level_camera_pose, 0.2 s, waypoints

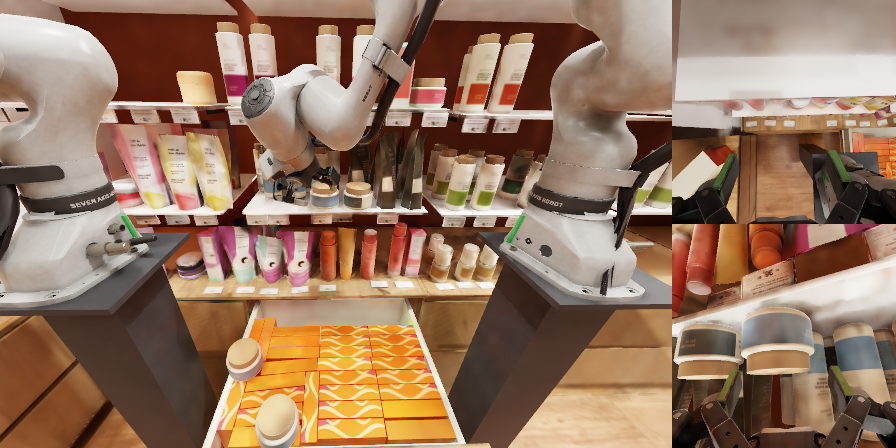R -48 225 679, 24 67 70, -94 -1 33, 91. L -700 -105 547, 0 87 49, 100 -2 4, 91. Camera 851, 1 46 89, 100 -1 0
R488556420524567570406499533091 L325474387500587549600498504091

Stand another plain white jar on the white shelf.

R486549410526567570406500535090
